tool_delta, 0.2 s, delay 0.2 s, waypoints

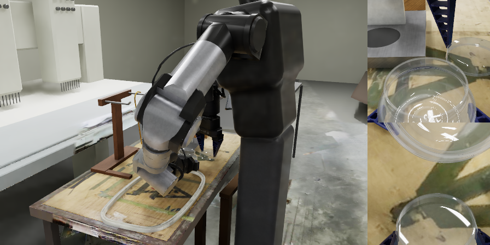R 94 476 1140, 0 100 0, -64 -1 77, 65. L 10 480 1076, 33 21 92, 94 0 -34, 72. Camera 497, 0 30 95, 100 0 0

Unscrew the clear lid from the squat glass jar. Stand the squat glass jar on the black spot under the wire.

R499500504500500500459 L500500500500500500460
